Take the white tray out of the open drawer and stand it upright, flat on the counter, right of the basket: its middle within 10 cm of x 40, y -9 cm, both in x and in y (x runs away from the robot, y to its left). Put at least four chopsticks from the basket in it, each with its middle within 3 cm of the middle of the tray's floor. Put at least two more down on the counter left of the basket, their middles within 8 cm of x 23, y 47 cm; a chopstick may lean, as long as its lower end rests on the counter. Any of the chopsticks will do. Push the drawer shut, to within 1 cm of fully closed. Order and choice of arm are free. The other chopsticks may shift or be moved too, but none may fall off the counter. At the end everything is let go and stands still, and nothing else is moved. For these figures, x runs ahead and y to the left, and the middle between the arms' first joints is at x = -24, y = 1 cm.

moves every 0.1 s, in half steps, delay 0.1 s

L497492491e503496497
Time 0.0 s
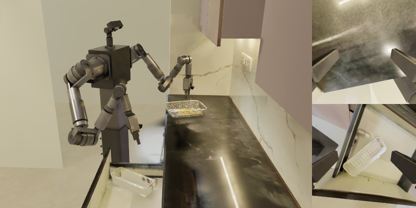C520 R473678591526596488531480407080e410667581 L563676786500600501466500406081e525654827

L485476469499498496500e512490485
L473454444497498492500e520482472
L464442430496498489500e527474463
L461440433496498489500e526470461
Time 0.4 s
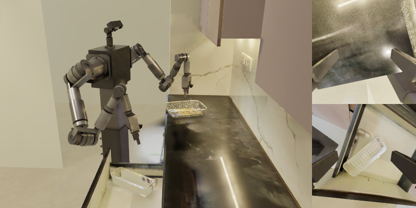C520 R473678591526596488532480407080e410668582 L559670778504600498469500405081e528651824

L464450447497500491500e522474467
L476468468498502494500e515482477
L490488489e505494492
hold
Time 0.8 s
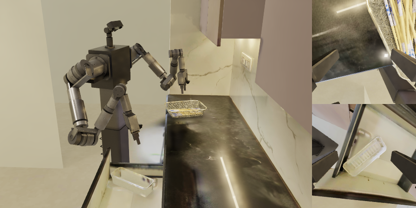C520 R473678591526596488532480407080e410668582 L554661768510599496469499405081e532647818

hold
L499502503
L499502503
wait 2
L496502495500498500500e499502496
L491502480500492500500e500500483
L486502460502486499500e502498465
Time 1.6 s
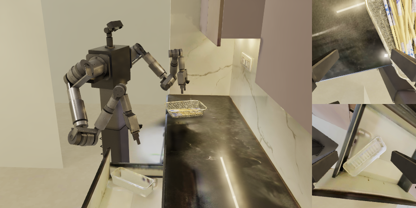C520 R473678591526596488532480407080e410668582 L553661767509599496470499404081e532646816

L478502444503482497500e503494450
L471500432502478495500e501492438
L466496423502476493500e500490430
L462494418502474493500e498486424
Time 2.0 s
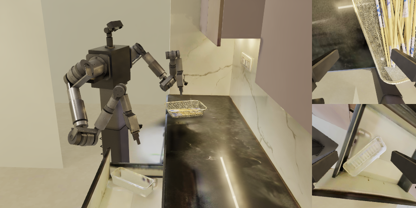C520 R473678591526596488532480407080e410668582 L548661756512599499487501401081e532645806

L460492419501474491500e496482423
L460490423498476488500e492482426
L460488431497478486500e491482433
L466488442498482488500e492482441
